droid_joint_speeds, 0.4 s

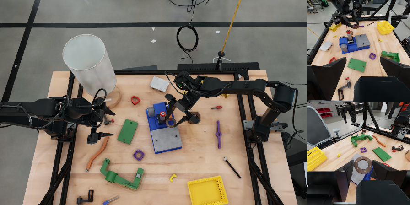R joints -23 100 62 -20 -53 -51, 30 -51 157, -61 60 -51, 71 70 -2, 45. L joints 1 45 40 -36 1 3, -3 199 213, -1 -76 -65, -100 2 -2, 80. Camera -271 15 1049, 40 1 -92, 1 -100 -1

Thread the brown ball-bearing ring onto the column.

[-0.08, 0.20, 0.38, -0.22, -0.02, -0.06, 1.00, 0.00, 0.00, 0.00, 0.00, 0.00, 0.00, 0.00]
